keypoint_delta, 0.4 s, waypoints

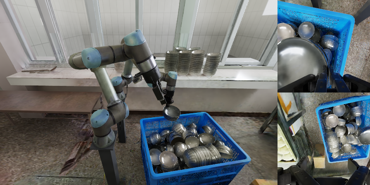R 120 325 486, 46 89 -3, 7 0 100, 88. L 270 678 892, -3 100 -6, -35 4 94, 7. Camera 612, 0 51 86, 100 0 0

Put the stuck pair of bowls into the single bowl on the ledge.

L447323641507499484515499506
